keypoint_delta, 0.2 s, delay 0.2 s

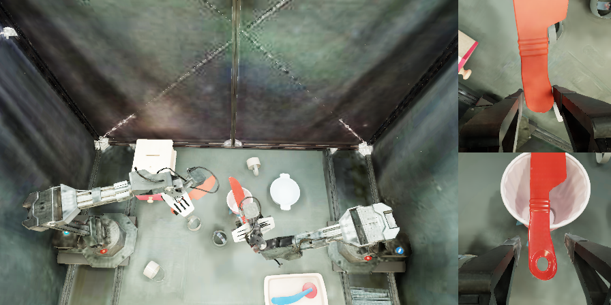R 60 1117 301, -25 68 69, 94 0 35, 43. L -177 1020 308, -1 100 -2, 65 -1 -76, 27. Camera 1233, 0 89 45, 100 0 0

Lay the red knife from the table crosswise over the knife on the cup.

R503443490494499498502501501 L500500500493500508507500492
